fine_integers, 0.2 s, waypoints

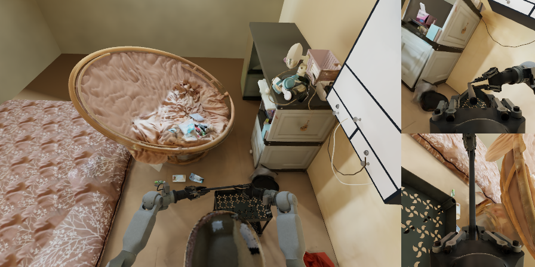R 580 -129 374, 46 77 -43, 67 2 74, 12. L 532 36 415, 36 -92 -17, -76 -39 51, 44. Camera -51 34 1489, 68 4 -73, 6 -100 0
58005,-12871,37427,-14196,-22147,-16510,1234,53150,3641,41470,17591,-5906,10032,4406

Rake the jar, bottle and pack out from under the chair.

58000,-12862,37442,-14197,-22144,-16506,0,53365,3137,41437,17629,-5847,10087,0
